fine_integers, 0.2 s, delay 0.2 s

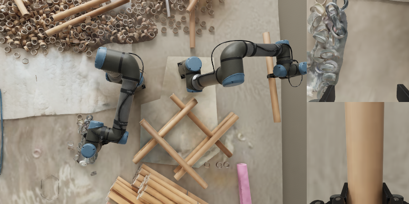R -233 -769 197, 1 0 -100, -15 -99 -1, 46. L -366 560 263, 0 0 -100, 4 -100 0, 87. Camera -211 247 1663, 1 -7 -100, -25 -96 7
-23338,-76941,19677,-31276,2353,-120,4608,-36566,56003,26337,-31397,-599,-19,8742

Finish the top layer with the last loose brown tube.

-30418,-65632,21998,-31374,-291,-141,631,-36560,56005,26335,-31396,-597,-51,8760
